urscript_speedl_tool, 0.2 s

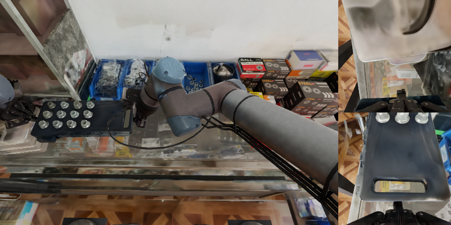R -121 580 334, -41 91 6, -1 -7 100, 0. L -504 577 329, 40 91 9, -2 -9 100, 0. Camera 759, 1 84 54, 100 -1 0

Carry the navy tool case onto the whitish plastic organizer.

speedl(in_tool([0.000, 0.000, 0.000, 0.00, 0.00, 0.00]), a=5) # right
rq_move(254) # right
speedl(in_tool([-0.002, -0.001, 0.000, 0.00, 0.00, 0.00]), a=5) # left
rq_move(255) # left
